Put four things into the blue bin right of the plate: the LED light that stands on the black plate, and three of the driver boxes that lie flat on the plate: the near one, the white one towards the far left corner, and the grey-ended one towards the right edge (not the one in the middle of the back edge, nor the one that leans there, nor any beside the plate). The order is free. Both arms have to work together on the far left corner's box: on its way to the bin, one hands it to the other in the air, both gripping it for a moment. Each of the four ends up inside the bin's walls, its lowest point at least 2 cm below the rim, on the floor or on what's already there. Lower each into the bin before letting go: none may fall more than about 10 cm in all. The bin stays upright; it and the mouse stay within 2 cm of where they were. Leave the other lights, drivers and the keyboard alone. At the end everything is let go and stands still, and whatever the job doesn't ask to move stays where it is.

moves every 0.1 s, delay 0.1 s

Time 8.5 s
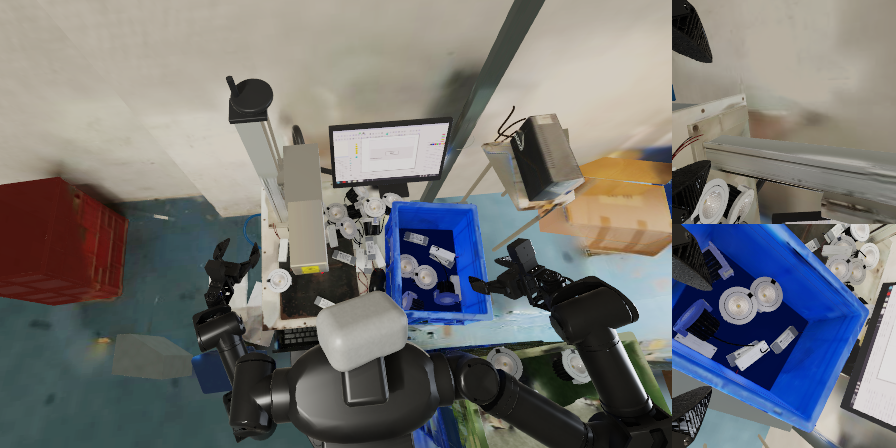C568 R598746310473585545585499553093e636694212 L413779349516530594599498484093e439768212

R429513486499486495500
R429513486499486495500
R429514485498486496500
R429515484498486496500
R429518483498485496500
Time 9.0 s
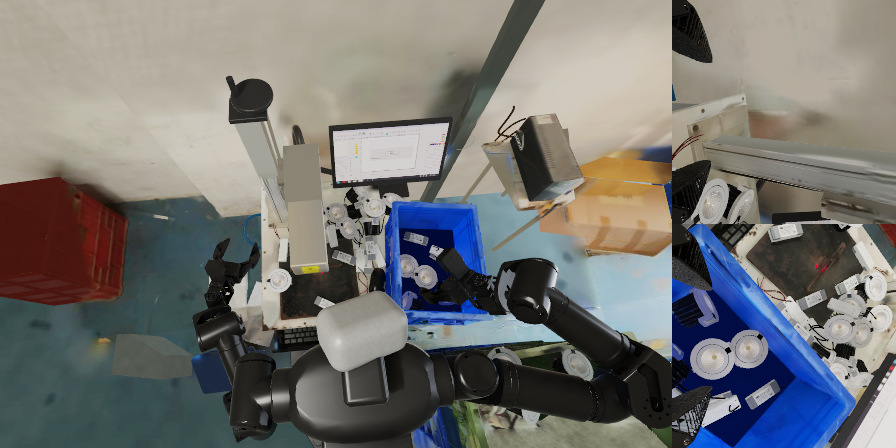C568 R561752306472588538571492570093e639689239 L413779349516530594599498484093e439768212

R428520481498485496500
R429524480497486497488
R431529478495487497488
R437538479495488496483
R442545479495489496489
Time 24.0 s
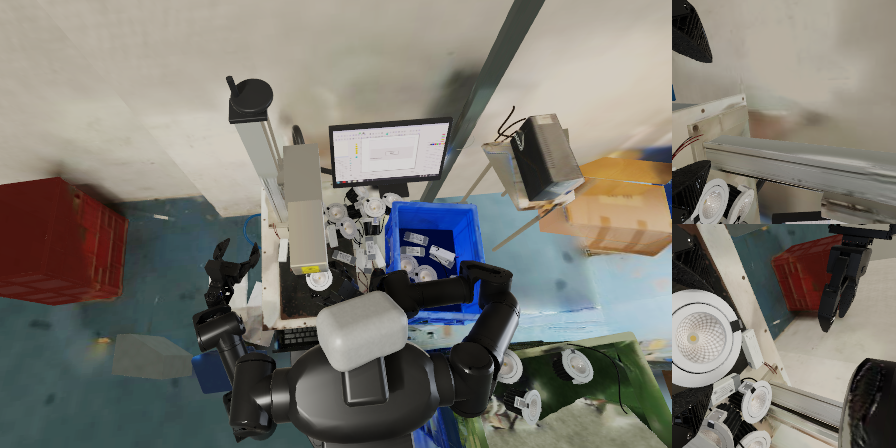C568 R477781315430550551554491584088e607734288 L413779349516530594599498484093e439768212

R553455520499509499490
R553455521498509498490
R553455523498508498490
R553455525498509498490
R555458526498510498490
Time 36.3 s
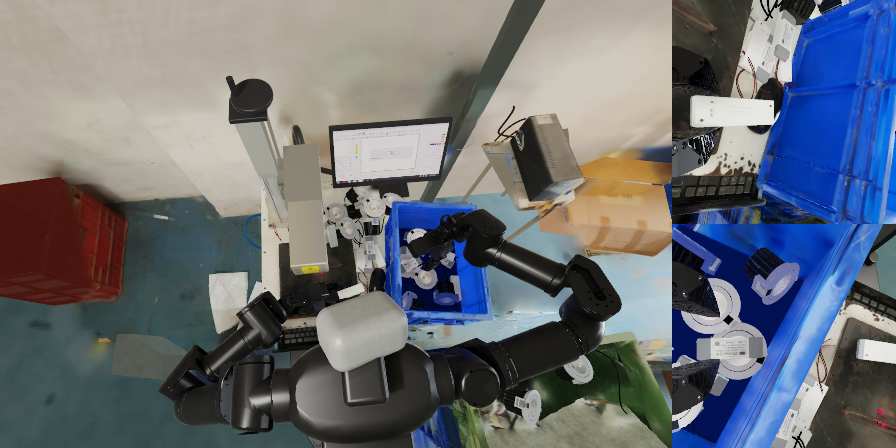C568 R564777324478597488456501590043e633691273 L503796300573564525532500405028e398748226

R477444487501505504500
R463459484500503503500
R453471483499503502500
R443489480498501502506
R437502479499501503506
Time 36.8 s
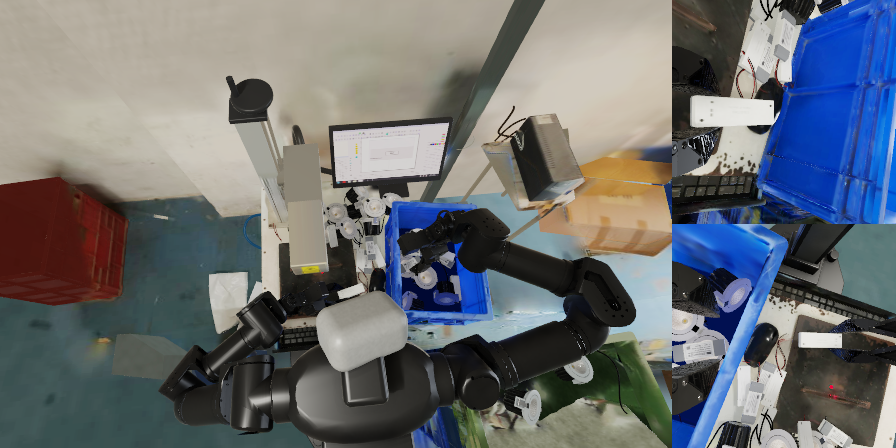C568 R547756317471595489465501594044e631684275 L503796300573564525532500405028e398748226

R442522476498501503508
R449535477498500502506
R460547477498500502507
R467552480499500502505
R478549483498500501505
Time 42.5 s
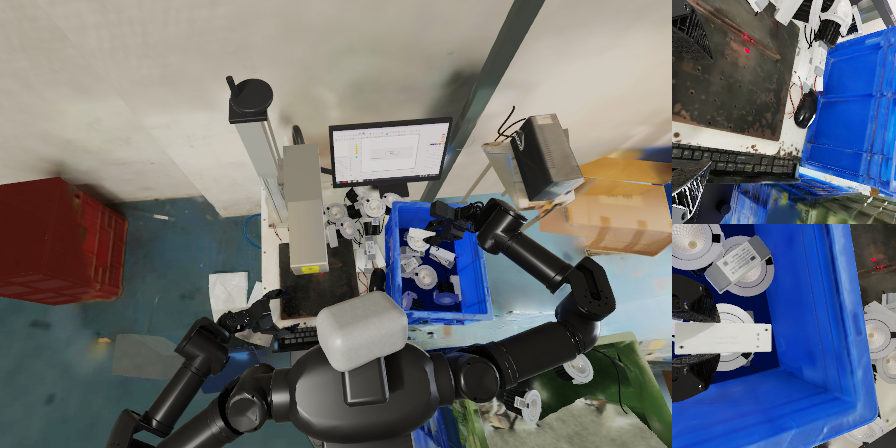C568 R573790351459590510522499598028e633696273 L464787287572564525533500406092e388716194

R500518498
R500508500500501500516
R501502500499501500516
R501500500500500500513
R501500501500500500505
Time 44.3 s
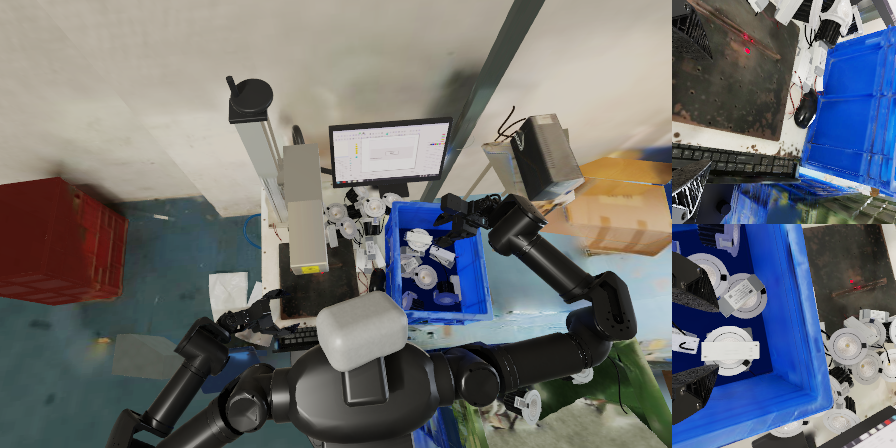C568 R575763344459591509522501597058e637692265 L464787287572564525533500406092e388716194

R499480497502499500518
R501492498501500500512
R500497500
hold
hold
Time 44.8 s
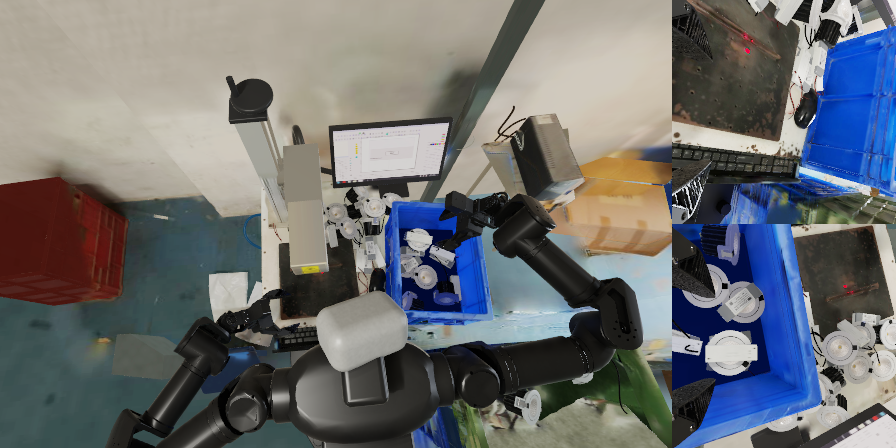C568 R575756342459591510522500598080e638691262 L464787287572564525533500406092e388716194

hold
hold
hold
hold
hold
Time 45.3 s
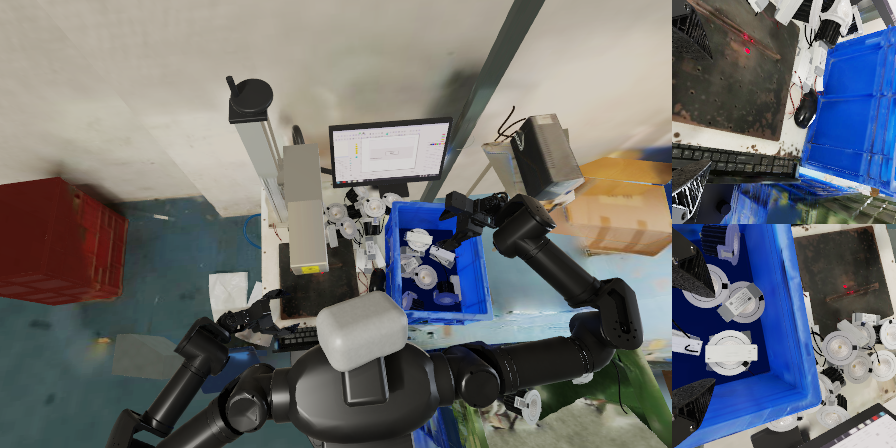C568 R575756342459591510522500598080e638691262 L464787287572564525533500406092e388716194

hold
hold
hold
hold
hold
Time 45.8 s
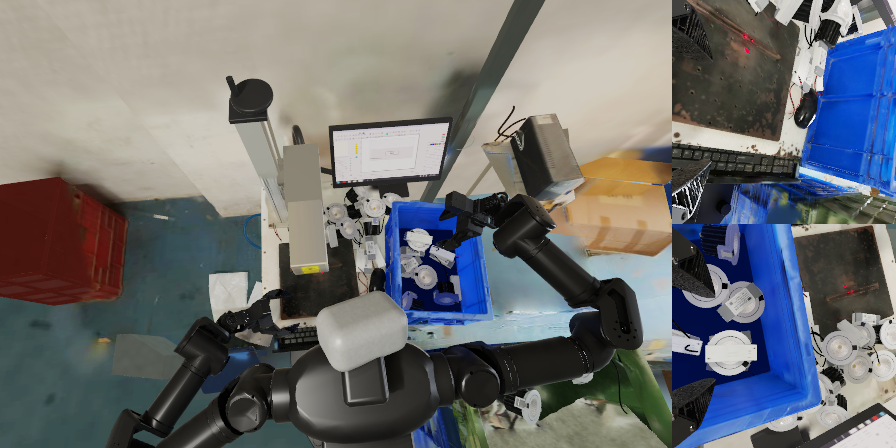C568 R575756342459591510522499598080e638691262 L464787287572564525533500406092e388716194

done
